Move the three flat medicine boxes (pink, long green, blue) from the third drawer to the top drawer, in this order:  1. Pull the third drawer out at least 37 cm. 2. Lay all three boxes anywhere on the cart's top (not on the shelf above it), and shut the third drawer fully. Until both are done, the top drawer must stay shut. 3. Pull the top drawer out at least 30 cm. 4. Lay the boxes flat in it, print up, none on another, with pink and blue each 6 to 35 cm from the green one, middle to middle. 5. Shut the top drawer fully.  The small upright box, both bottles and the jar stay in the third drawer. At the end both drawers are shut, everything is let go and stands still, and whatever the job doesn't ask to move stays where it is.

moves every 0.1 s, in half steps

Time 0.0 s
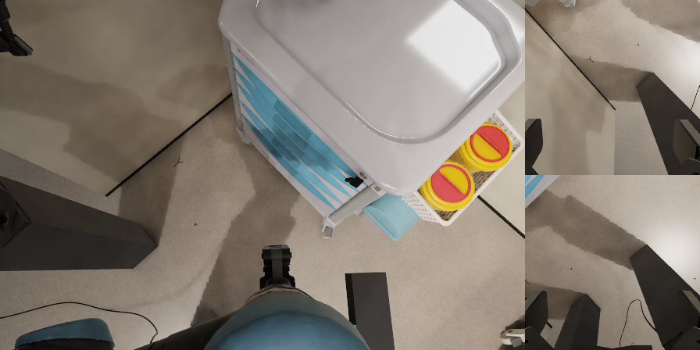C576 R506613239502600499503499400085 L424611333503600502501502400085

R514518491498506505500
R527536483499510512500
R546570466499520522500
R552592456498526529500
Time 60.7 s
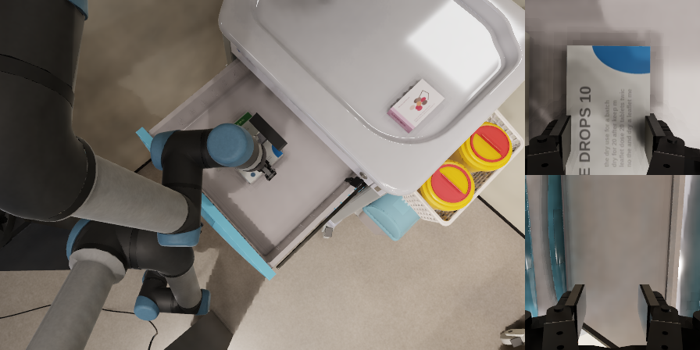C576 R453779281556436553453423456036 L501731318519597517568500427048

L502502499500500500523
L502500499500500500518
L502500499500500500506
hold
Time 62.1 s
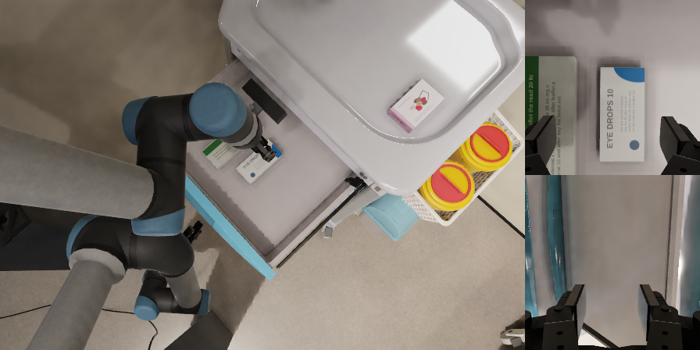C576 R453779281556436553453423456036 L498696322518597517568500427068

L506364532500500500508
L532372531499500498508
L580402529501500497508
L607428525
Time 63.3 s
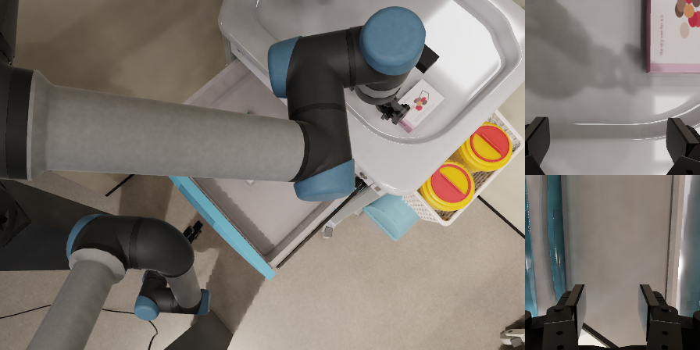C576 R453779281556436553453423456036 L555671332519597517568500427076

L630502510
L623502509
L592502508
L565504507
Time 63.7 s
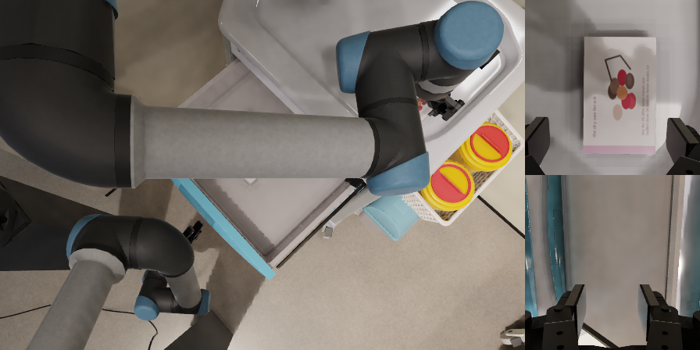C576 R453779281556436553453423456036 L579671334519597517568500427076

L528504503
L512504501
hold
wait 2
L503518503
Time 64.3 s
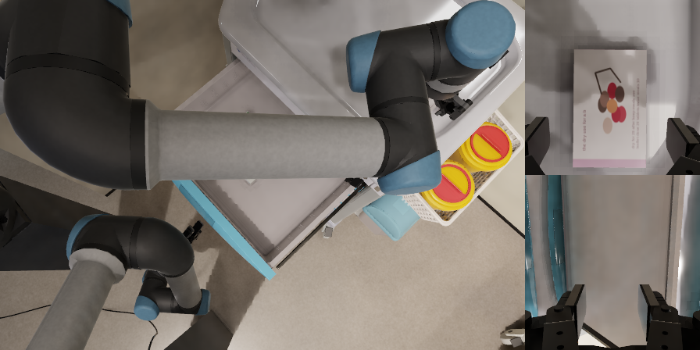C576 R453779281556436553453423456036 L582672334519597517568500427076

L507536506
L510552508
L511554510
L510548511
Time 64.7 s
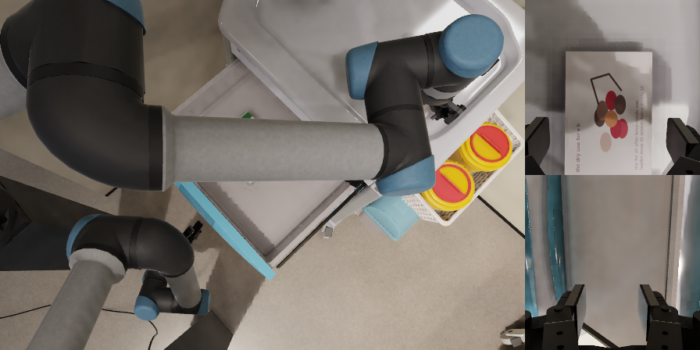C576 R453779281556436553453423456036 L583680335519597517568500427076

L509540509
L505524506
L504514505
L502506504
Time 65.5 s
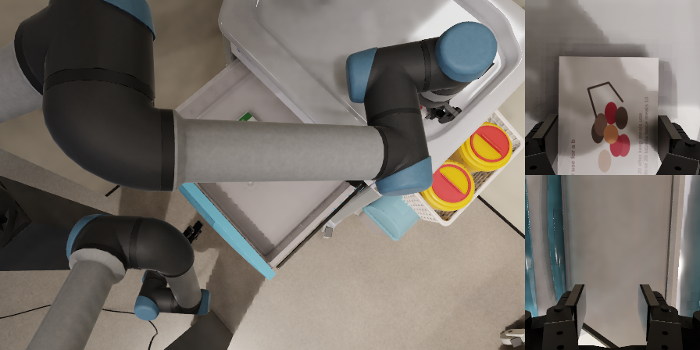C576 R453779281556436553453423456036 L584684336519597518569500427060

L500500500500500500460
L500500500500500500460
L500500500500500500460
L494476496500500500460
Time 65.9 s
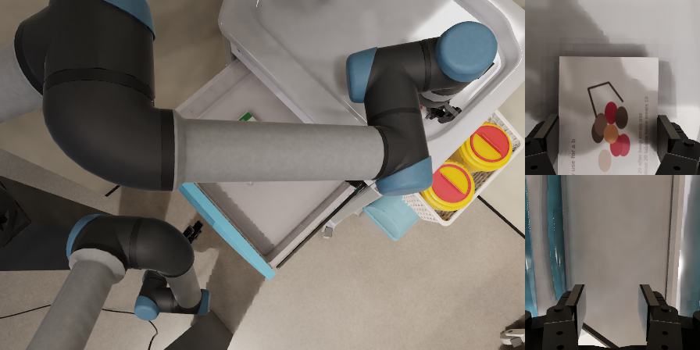C576 R453779281556436553453423456036 L584684336519597517569500427059

L490452492
L461436487
L440436486
L397454486
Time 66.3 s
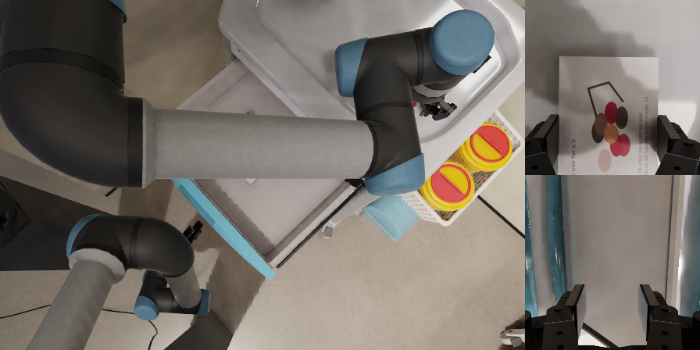C576 R453779281556436553453423456036 L576676334518597517569500427059

L373472488
L351484488
L354482489
L351484488
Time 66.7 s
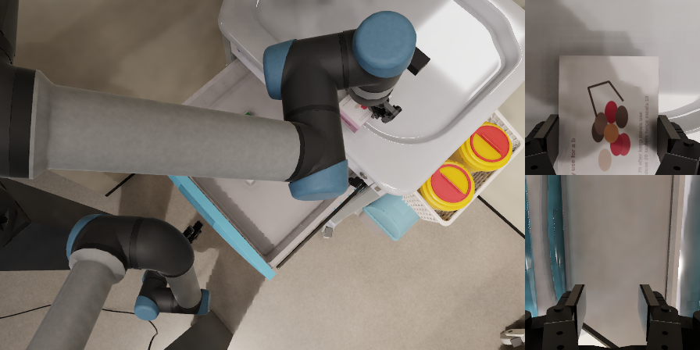C576 R453779281556436553453423456036 L549674332518597517569500427059

L351484488
L349486489
L352486489
L352494485
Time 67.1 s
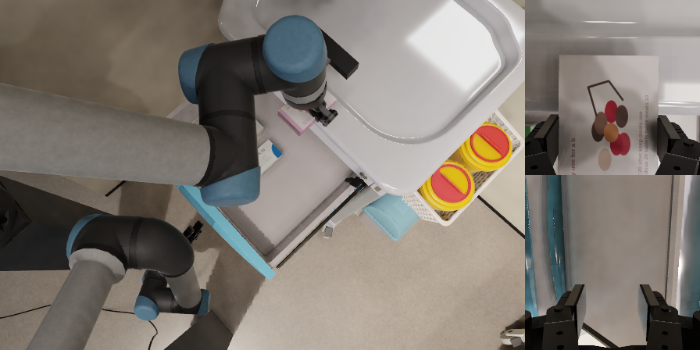C576 R453779281556436553453423456036 L521674330518597517569500427059

L354502480
L389530466
L421552453
L479586437
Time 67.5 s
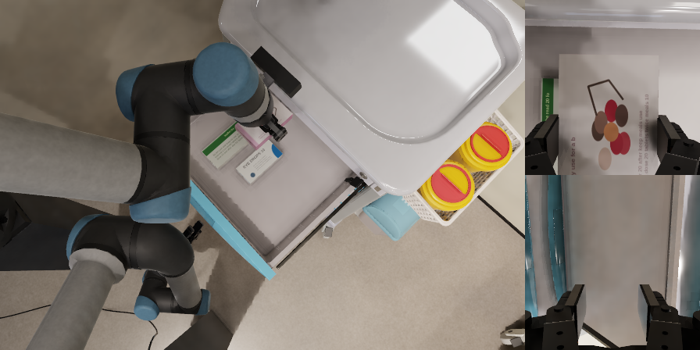C576 R453779281556436553453423456036 L502681324519597517569500427059

L514604430
L550620426
L558618427
L563616431
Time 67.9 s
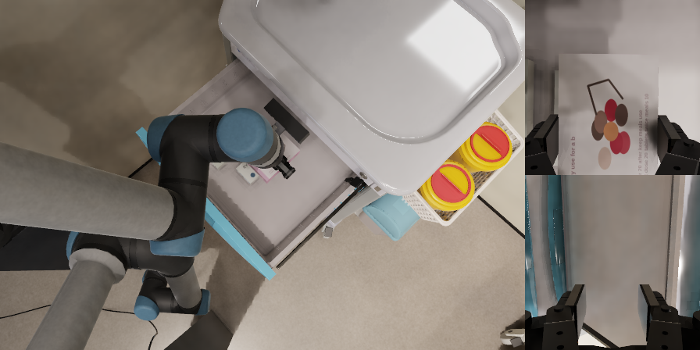C576 R453779281556436553453423456036 L510702311519597517569500427059

L560614435
L542610454
L526608470
L508586490
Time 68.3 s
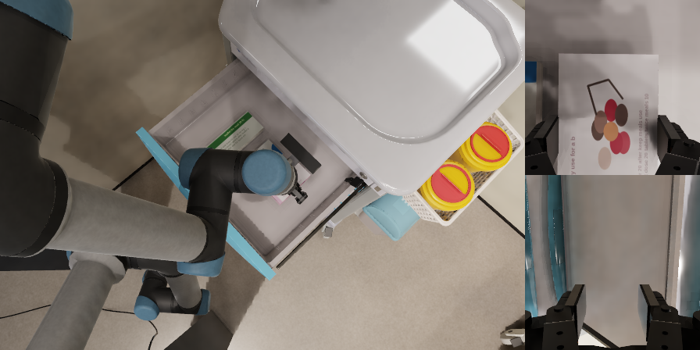C576 R453779281556436553453423456036 L517722303518597517569500427059

L505566496
L502536499
L502520499
L502506499500502500517
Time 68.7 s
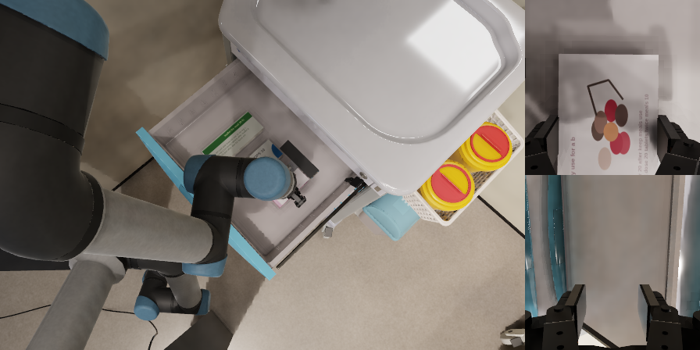C576 R453779281556436553453423456036 L517730303518597517569500427059

L502504499500502500517
L502502499500502500517
L502500499500500500513
hold
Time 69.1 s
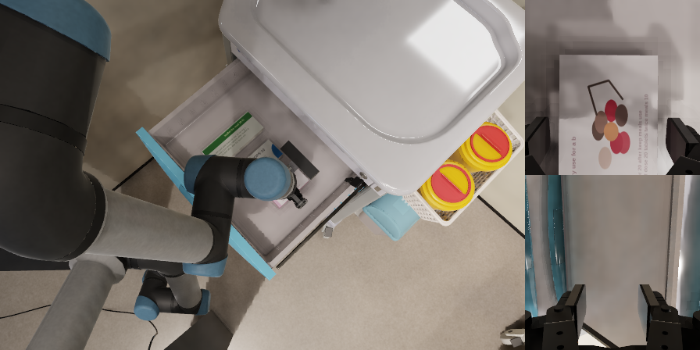C576 R453779281556436553453423456036 L517730302518597517568500427076

hold
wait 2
R505476502 L502474499
R510452502 L502448499
R515406504 L497402503
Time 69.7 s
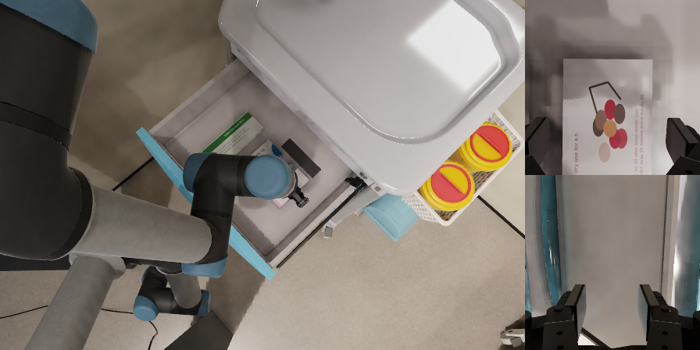C576 R454773282556436553453423457036 L517724303518597517568500427076

R518380505 L493374508
R517356508 L475356527
R514352507 L460358543
R511356506 L437372564
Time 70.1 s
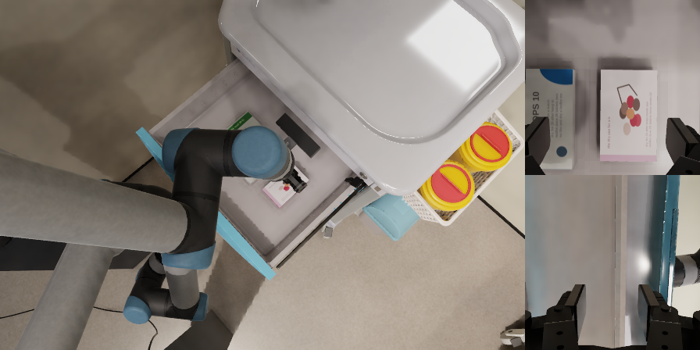C576 R456748283556436553453423457036 L512700308518597517568500427076

R509364505 L427384576
R510400507 L418394584
R512428508 L418392584
R521466517 L420398579
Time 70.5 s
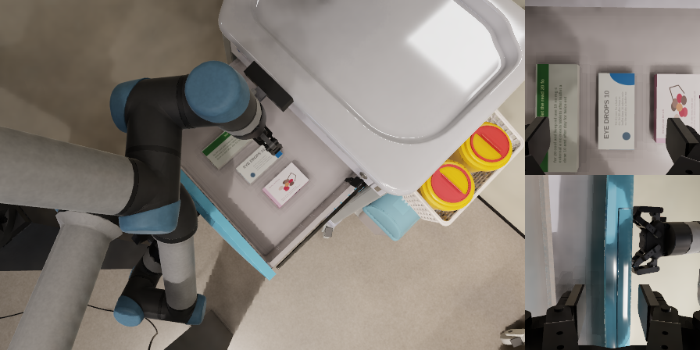C576 R458731284556436553453423457036 L498681323518597517568500427076

R527482525 L423404576
R530496526 L441428558
R526498523 L458448542
R534500531 L480476518
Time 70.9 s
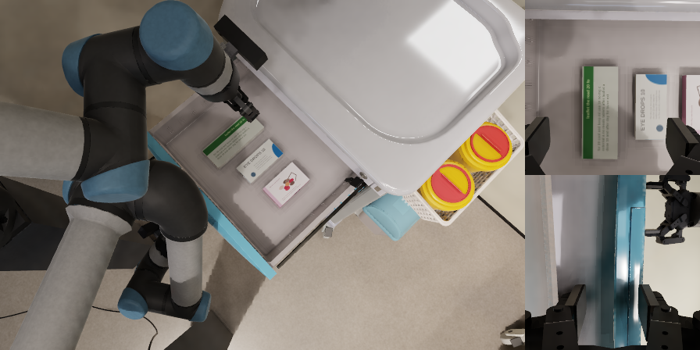C576 R463729288556436553453423457036 L489668332518597517568500427076

R544500542 L488488508
R560500554 L496498500
R568498561501500502500 L496498500
R581498575500500504500 L496498500
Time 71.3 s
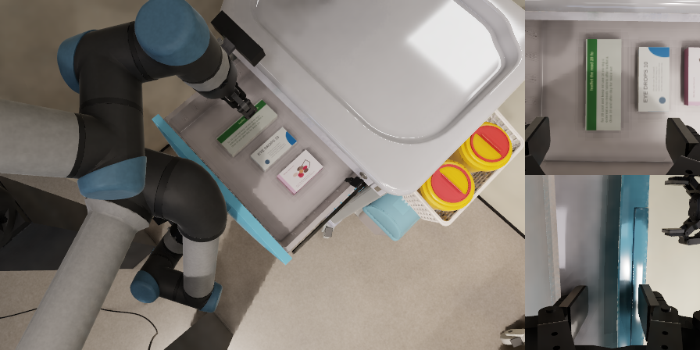C576 R473729298556437553453423457036 L488668333518597517568500427076

R589498582498500505500 L496498500
R596498588497500503500
R599496589497500503500
R599496591497500503500
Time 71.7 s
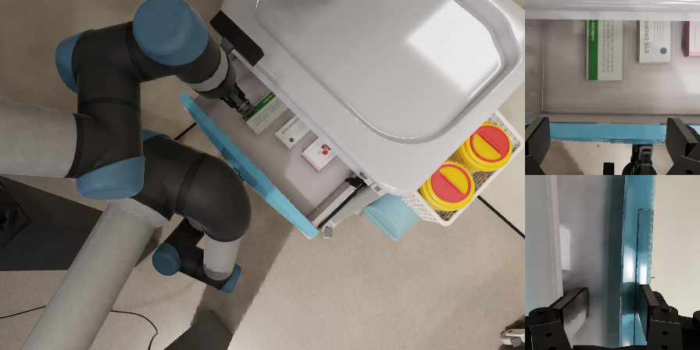C576 R490729314558439554455420459036 L488667333518597517568500427076

R599496591498500505500
R592498585
R588498580
R580496573
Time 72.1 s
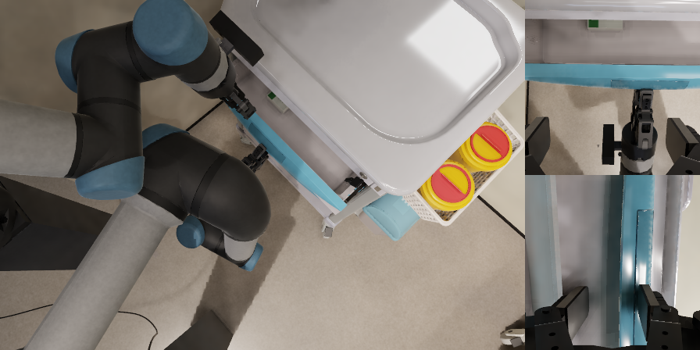C576 R505730327559441555457419460036 L488667333518597517568500427076

R576496568
R564496556
R555496547
R539496532
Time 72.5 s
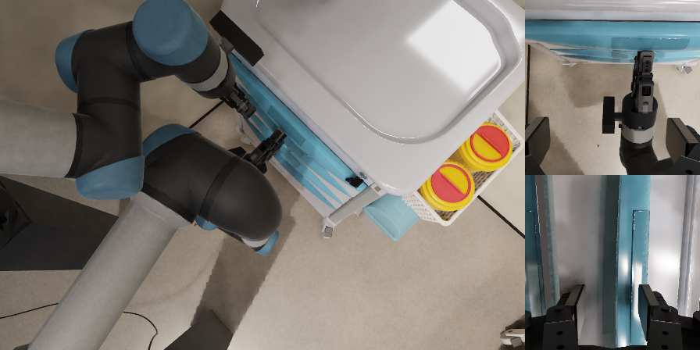C576 R516729338559441555457419460036 L488667333518597517568500427076

R529498524
R517498514
R514498511
R510498507
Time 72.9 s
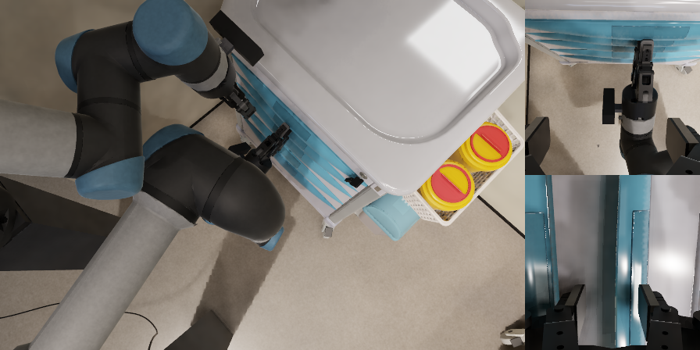C576 R520729341559441555457419460036 L488667333518597517568500427076

R509498505
R508498503
R505498502
R505498502
R505498502
R505498502
R505498502
R505498502
R505498502
R489510485
R473522471
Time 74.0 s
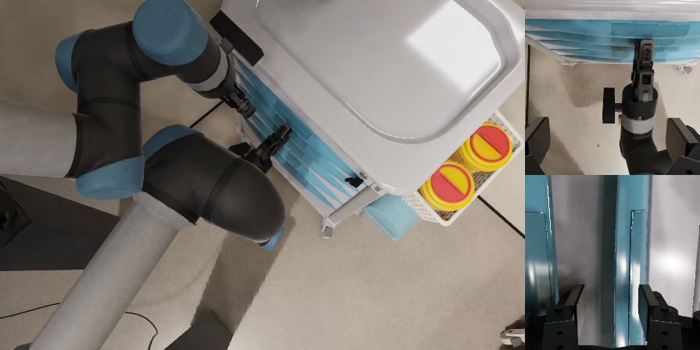C576 R520729341559441555457419460036 L488667333518597517568500427076

R447544447
R432556435
R436554439
R452540454
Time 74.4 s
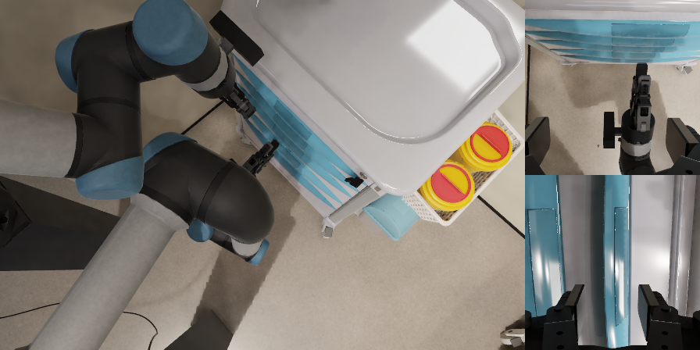C576 R509738330559440555457420459036 L488667333518597517568500427076

R476522478
R488512488
R498506496
R498506496
R498506496
R498506496
R499506498
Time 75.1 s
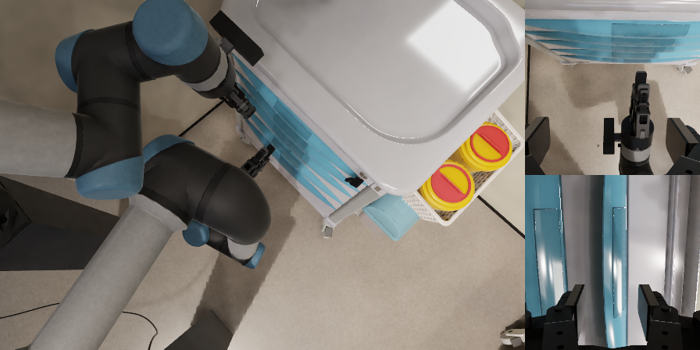C576 R506740328559441555457420459036 L488667333518597517568500427076

hold
hold
hold
hold
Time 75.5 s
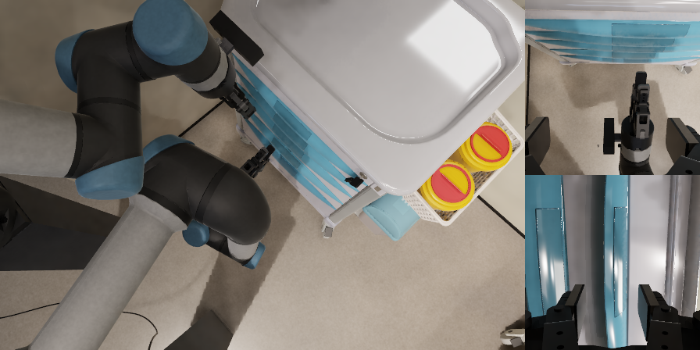C576 R506740328559441555457419459036 L488667333518597517568500427076

hold
hold
hold
hold
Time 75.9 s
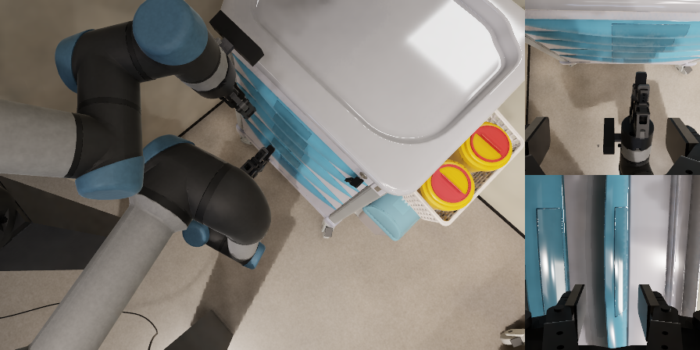C576 R506740328559441555457419459036 L488667333518597517568500427076

hold
hold
hold
hold
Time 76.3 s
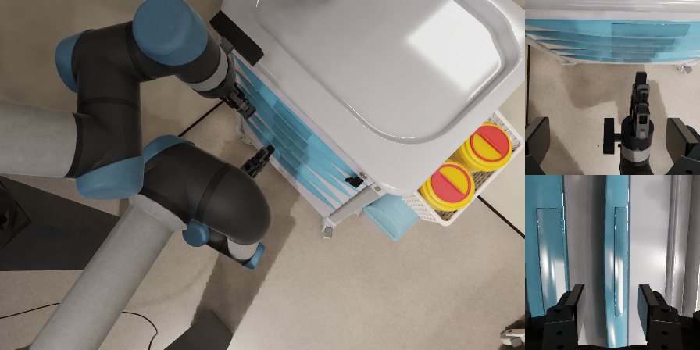C576 R506740328559441555457419459036 L488667333518597517568500427076

done
